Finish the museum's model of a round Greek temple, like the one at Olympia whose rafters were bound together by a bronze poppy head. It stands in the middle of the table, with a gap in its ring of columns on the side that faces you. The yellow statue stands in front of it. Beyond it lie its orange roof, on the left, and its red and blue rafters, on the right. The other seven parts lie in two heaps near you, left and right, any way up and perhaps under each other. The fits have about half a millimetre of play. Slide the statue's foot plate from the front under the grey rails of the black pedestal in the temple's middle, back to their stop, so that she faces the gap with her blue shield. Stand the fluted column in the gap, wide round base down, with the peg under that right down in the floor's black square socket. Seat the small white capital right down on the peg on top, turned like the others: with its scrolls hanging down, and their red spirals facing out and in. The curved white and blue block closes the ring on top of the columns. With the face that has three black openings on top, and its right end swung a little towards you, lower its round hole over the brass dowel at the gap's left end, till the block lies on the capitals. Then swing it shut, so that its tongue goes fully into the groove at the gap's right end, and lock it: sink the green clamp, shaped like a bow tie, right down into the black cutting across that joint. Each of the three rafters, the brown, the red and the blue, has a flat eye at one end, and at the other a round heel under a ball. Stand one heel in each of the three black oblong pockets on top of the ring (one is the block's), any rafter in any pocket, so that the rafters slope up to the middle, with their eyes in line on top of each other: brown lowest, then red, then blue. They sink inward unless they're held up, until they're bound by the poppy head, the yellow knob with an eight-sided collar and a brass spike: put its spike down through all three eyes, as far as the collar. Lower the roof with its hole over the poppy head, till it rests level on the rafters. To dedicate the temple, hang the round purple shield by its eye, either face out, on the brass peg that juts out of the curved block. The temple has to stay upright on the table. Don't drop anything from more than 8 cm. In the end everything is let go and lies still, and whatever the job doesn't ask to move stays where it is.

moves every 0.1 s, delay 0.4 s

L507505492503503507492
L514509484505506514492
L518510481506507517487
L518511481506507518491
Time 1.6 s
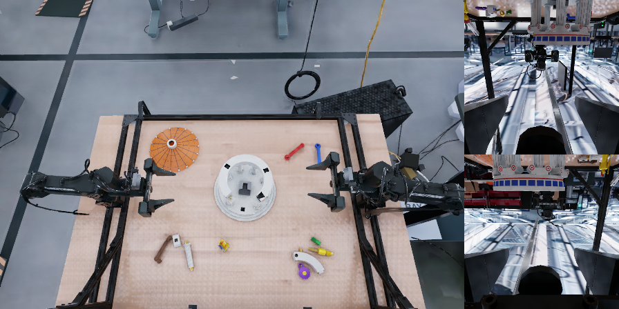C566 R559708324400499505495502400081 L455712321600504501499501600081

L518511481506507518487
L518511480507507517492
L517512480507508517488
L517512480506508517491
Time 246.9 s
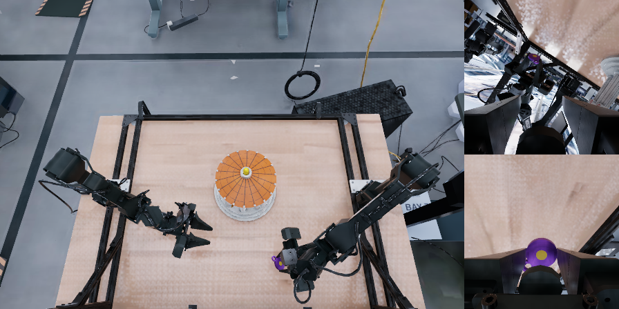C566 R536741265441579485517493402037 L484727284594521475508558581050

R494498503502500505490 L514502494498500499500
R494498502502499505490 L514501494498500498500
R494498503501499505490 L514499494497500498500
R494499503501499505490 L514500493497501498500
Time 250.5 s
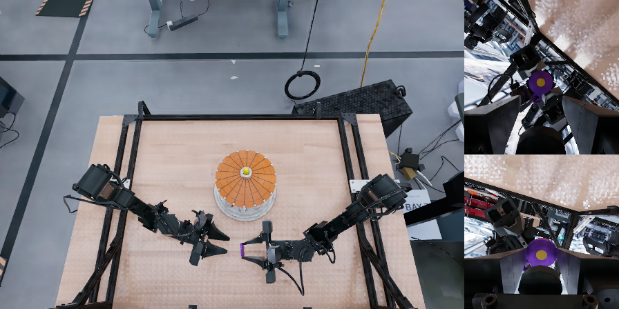C566 R506731275402518503503530405037 L496729278595513473513566574050

R497499501
hold
hold
hold
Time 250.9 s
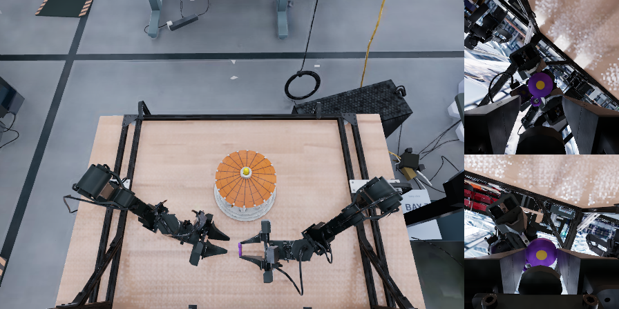C566 R505730276401514504501531405037 L496729278595513473513566575050

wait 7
L507500498500499500500
L514500496
L515500495501499500500
L510501497
L508502498
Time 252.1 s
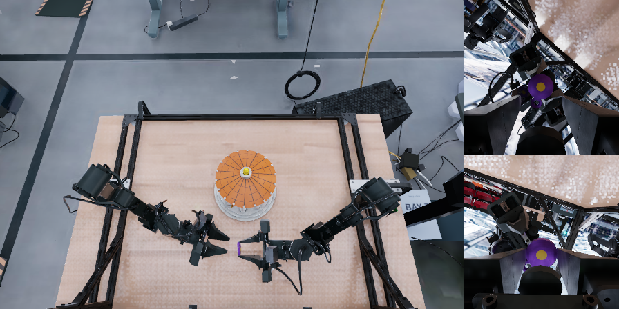C566 R504730276401514505500531405037 L497728278595512473513566574050

L507501499
L507501498
L505502499
L505502499
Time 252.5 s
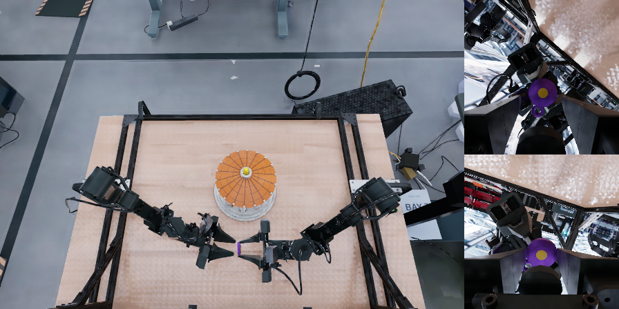C566 R504730276401514505500531405037 L502729276596513474512565575050

L505501499
L505501499
L504501499
L502502500
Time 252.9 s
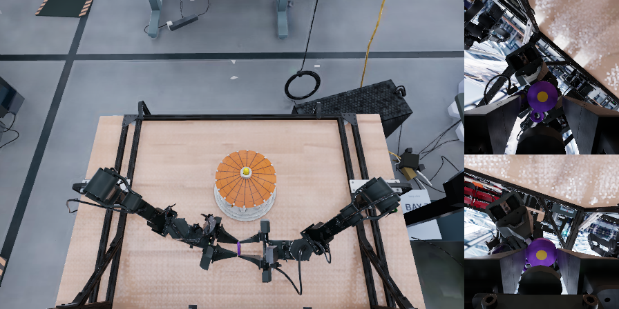C566 R504730276401514505500531405037 L504729276596513474512565575050

hold
L500501500501499500460
L500501501500499500460
L500501500500500500462
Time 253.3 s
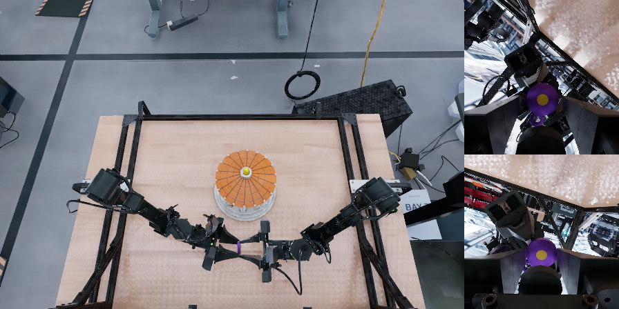C566 R504730276401514505500531405037 L506729275596513474512565575050

L500500500500500500463
L500501501500500500463
L500500500500500500463
hold
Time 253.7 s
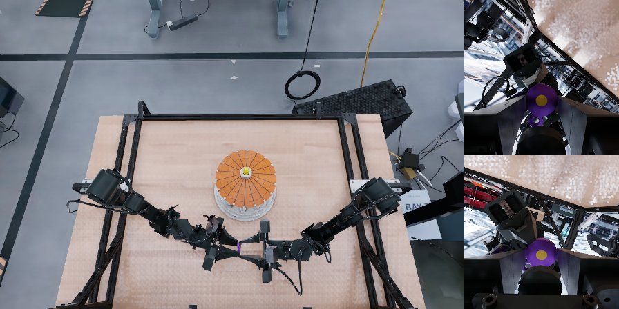C566 R504730276401514504500531405037 L506729275596513474512565575038

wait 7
R501501500500500500514
R500501500500501499512
R500500499500500500510
hold
hold
hold
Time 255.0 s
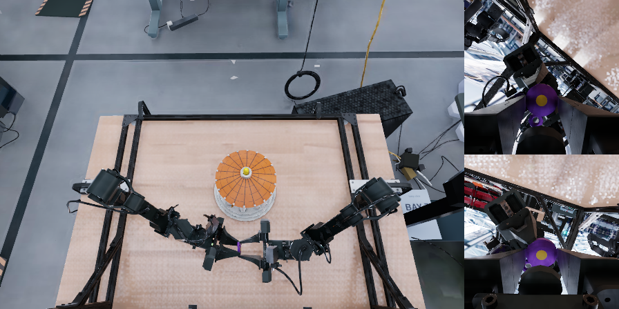C566 R504730276401514505500532405047 L506729275596513474512565575037

hold
hold
R506500500 L500500503499498503490
R512499500 L499500505499496507490
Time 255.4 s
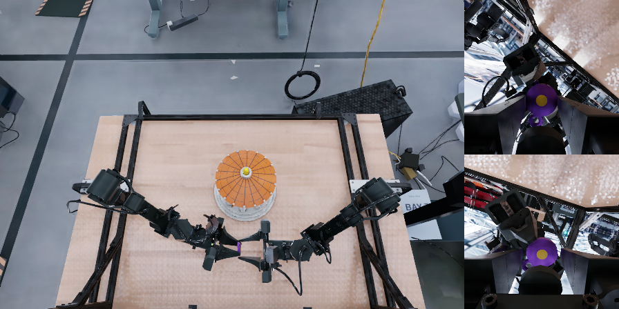C566 R504730276401514505500532405047 L506729275596513474512565575037

R515497500 L498501505498495509490
R515497500 L498501505498495509490
R509498500 L499500503499497505490
R509499502500500499500 L499499502499498503490
R511498505499500498500 L499499503499497504490
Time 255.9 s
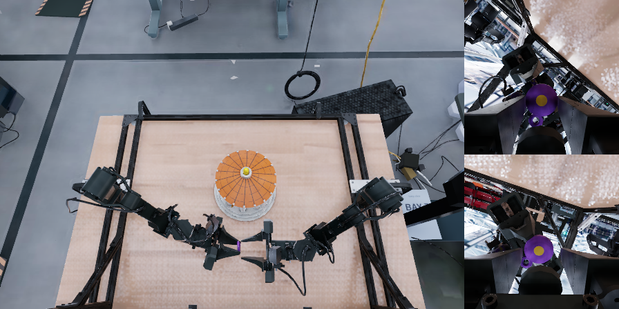C566 R508730276401514505500532405047 L505730277595520478503566575037

R514499506500499497500 L499499503499496505490
R514499505500499497500 L499500504499496505490
R514498505500499497500 L499500503499496505490
R514498505499499497500 L499500503499497505490
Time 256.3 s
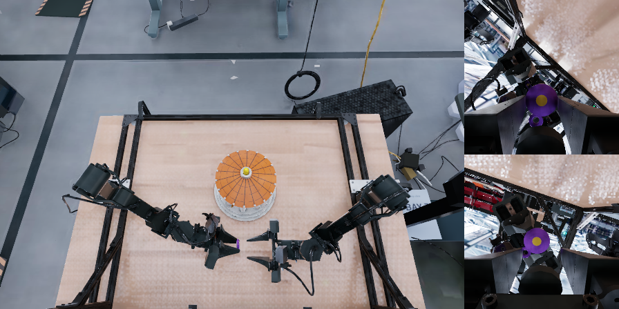C566 R512729277401515505500532405047 L505730278595526482495567574037

R509499503 L499500502499498504490
R508500504500500497500 L499499502499498503490
R510499507500500495500 L499499502500497503490
R512499509499500494500 L499500503500496504490
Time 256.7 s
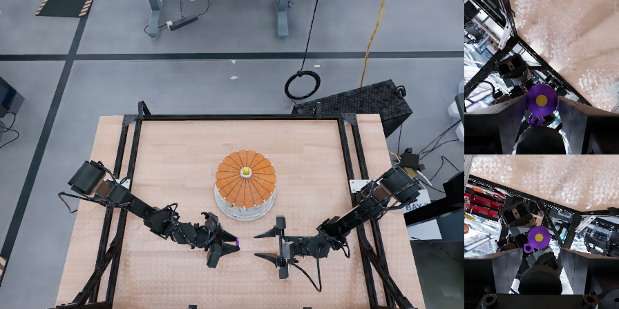C566 R518729279402519504503532405047 L504730279593534487486567573037

R512499509499499495500 L499499503499496504490
R512499509499499495500 L499500502499497504490
R512499509499499495500 L499499502499497504490
R512499509499500495500 L499499503500497504490
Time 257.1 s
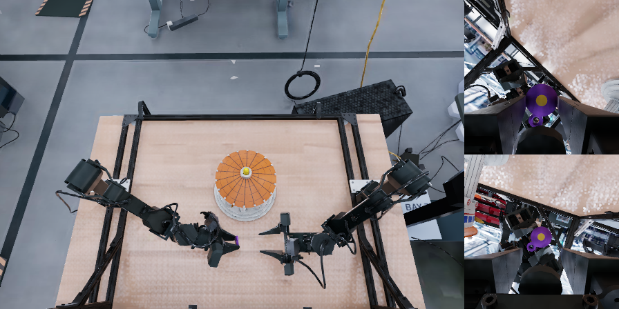C566 R522728282403525504504531405047 L504730280592538490480566572037

R508500506499500496500 L499500502500498503490
R508499506499500496500 L499500503500497503490
R511499508499500495500 L499500503500496504490
R512499509499500495500 L499499504500495504490
